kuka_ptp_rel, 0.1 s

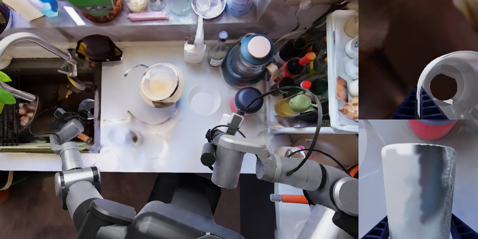R joints -87 -35 71 -116 -68 94 15, 319 -21 351, 29 -4 -96, -10 -100 1, 68. L joints -2 39 26 -38 46 36 68, 171 675 54, 24 36 -90, 95 -28 15, 5. Camera 285 108 1149, 4 7 -100, 35 -94 -5

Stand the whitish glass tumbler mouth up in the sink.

R: PTP_REL {A1 -2.97, A2 2.71, A3 -1.15, A4 2.46, A5 -2.48, A6 1.33, A7 0.84}
R: GRIP(26.5)
L: GRIP(0.0)
